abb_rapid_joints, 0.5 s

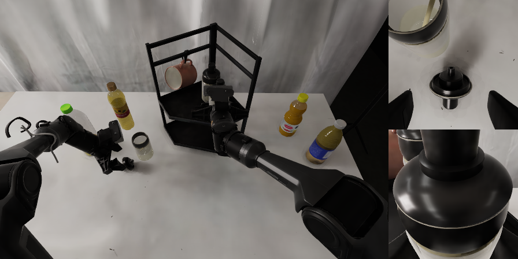R joints 43 113 -85 -81 34 98, 502 -38 209, 90 3 -43, 3 -100 0, 62. L joints 12 109 -68 -33 54 100, 374 291 76, 16 -38 -91, -92 -40 0, 76. Camera 2 1 717, 62 5 -79, 5 -100 -3
T_ROB_R: MoveAbsJ [42.7,113.1,-85.3,-81.5,34.1,97.9], vmax, fine, tool0;
T_ROB_R: g_MoveTo 62.2;
T_ROB_L: MoveAbsJ [11.8,108.8,-68.4,-33.2,54.1,99.6], vmax, fine, tool0;
T_ROB_L: g_MoveTo 75.8;

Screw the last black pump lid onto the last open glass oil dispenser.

T_ROB_R: MoveAbsJ [42.7,113.6,-85.7,-81.5,33.7,97.8], vmax, fine, tool0;
T_ROB_R: g_MoveTo 21.2;
T_ROB_L: MoveAbsJ [11.4,109.5,-67.8,-33.8,52.7,100.3], vmax, fine, tool0;
T_ROB_L: g_MoveTo 76.7;
